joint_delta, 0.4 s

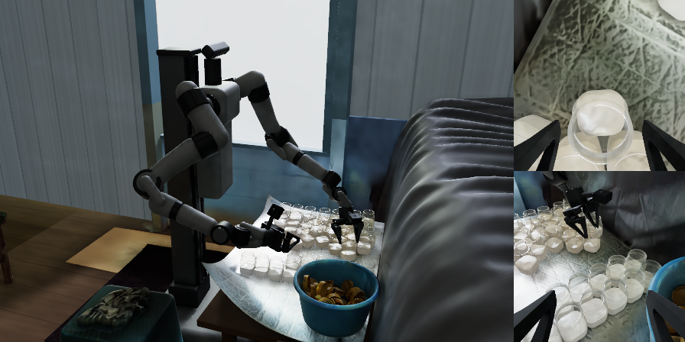R joints 51 47 23 -126 26 -11 -52, 355 -193 233, 56 79 -27, 82 -58 0, 74. L joints -16 17 -30 -67 -20 27 -45, 535 115 79, 18 -36 -91, -90 -44 0, 68. Torso joints 480. Base. Camera 619 -1582 978, -25 91 -34, 97 26 0

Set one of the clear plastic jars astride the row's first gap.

R500500500500500500500499 L500492505514494492501501 B500500500
